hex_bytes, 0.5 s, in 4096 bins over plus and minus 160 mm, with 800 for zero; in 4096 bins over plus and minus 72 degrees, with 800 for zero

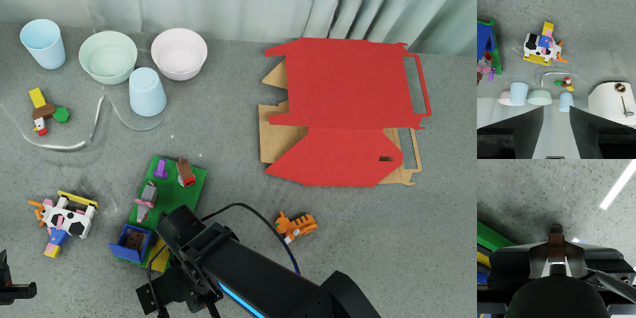R -14 833 113, -15 99 -7, 45 0 -89, 22. L -289 644 122, -1 71 70, -100 1 -2, 30. Camera 853, 8 91 40, 100 -8 0

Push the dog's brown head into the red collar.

7D179A5B181580E8A2E17800800800800800800A10
